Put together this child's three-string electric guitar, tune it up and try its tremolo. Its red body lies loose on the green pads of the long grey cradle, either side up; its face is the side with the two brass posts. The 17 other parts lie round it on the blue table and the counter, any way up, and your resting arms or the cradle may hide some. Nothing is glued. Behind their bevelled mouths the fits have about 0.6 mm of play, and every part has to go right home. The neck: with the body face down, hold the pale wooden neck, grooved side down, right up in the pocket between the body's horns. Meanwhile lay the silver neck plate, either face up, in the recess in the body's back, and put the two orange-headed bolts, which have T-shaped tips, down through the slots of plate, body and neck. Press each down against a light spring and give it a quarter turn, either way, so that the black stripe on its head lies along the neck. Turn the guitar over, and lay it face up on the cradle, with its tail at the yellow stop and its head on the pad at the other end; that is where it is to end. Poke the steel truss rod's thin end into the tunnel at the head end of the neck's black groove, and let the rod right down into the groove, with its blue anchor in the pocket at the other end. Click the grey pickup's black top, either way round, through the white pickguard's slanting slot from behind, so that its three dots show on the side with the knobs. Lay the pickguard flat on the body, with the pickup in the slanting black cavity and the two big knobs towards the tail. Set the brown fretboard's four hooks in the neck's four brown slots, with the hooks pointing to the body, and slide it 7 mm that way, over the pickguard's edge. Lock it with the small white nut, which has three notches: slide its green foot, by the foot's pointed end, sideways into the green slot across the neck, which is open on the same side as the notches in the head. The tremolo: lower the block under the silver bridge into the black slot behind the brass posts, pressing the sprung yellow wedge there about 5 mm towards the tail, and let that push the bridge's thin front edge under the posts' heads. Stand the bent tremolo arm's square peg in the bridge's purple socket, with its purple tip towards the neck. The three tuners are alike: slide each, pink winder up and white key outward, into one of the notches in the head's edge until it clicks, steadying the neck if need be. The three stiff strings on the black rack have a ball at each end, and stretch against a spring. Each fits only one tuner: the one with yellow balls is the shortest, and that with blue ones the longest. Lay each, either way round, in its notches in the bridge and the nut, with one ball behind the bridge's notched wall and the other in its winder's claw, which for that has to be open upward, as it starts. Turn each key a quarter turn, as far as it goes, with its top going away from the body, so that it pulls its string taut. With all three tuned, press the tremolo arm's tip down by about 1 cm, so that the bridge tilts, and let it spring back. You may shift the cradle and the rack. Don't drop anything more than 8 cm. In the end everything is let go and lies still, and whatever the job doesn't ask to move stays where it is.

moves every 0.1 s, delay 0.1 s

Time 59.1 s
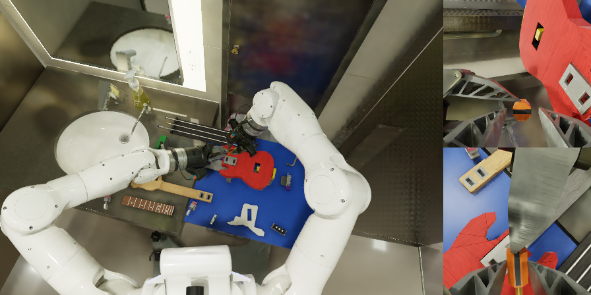C563 R512731362462592492449487585015e564643296 L509730361586539532461592492031e395660289

L507502502
L508502502
L506502501
L503501501
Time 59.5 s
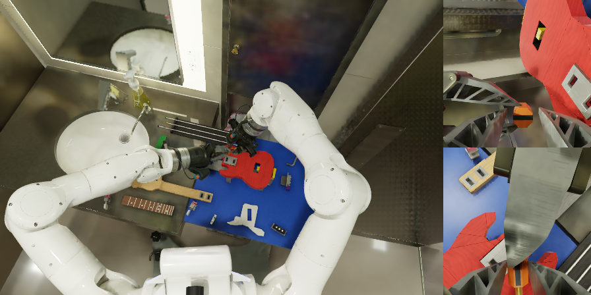C563 R512731362462592492449487585015e564643296 L512731362586539532461592492031e396661291

L501500500
hold
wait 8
L500500499500500499469
L500500499500500499469
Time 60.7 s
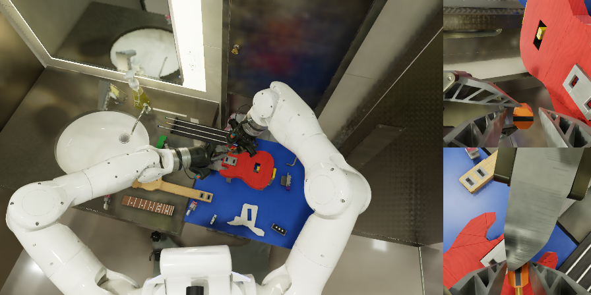C563 R512731362462592492449487585015e564643296 L512731362586539532462592492024e397661291

L500501500500500500483
L500500500500500500485
L500500500500500500485
L500500500500500500485
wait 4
R500500500500500500515
R500500500500500500515
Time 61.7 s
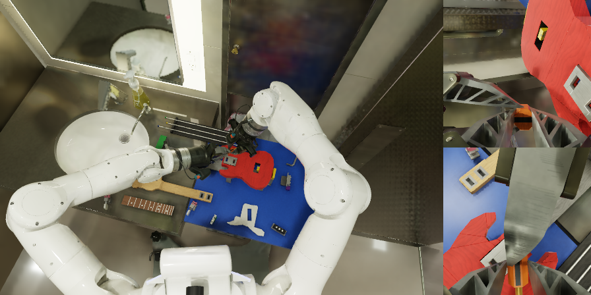C563 R512731362462592492449487585016e564643296 L512731362587538532462592492015e396661291

R500500500500500500511
hold
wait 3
R504489501
R508479501
